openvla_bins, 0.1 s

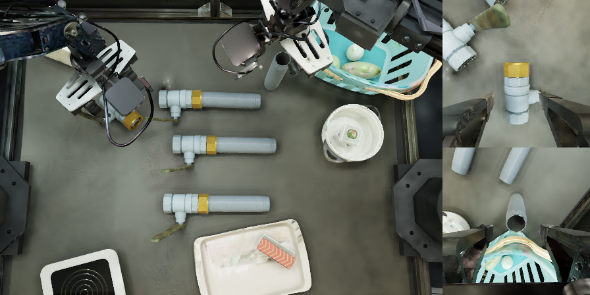R 113 -165 605, -1 15 99, -48 -87 13, 58. L -205 -89 684, 10 40 91, -66 71 -23, 52. Camera 734, 2 -15 -99

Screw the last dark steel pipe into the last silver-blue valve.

128 128 128 128 128 128 232 128 128 128 128 128 128 204
